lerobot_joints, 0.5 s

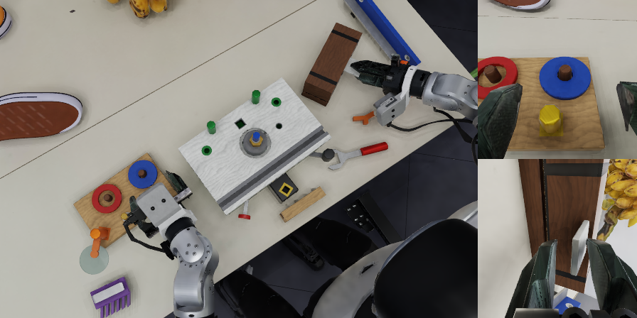R joints -4 -66 2 19 -33 -41 4, 316 -280 58, 82 39 -41, 37 17 91, 24. L joints -20 47 -19 -22 -65 31 42, 361 177 58, 91 1 -42, 1 -100 0, 72. Camera 164 128 771, 20 -15 -97, -59 -81 1
{"right_j1.pos": -3.9, "right_j2.pos": -66.1, "right_j3.pos": 1.5, "right_j4.pos": 18.6, "right_j5.pos": -33.4, "right_j6.pos": -40.6, "right_j7.pos": 3.5, "right_grip.pos": 30, "left_j1.pos": -20.4, "left_j2.pos": 47.2, "left_j3.pos": -18.6, "left_j4.pos": -21.7, "left_j5.pos": -64.8, "left_j6.pos": 31.3, "left_j7.pos": 41.8, "left_grip.pos": 88}

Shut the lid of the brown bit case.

{"right_j1.pos": -2.8, "right_j2.pos": -65.8, "right_j3.pos": 2.0, "right_j4.pos": 19.7, "right_j5.pos": -34.6, "right_j6.pos": -41.1, "right_j7.pos": 2.3, "right_grip.pos": 29, "left_j1.pos": -20.4, "left_j2.pos": 47.2, "left_j3.pos": -18.6, "left_j4.pos": -21.7, "left_j5.pos": -64.8, "left_j6.pos": 31.3, "left_j7.pos": 41.8, "left_grip.pos": 88}
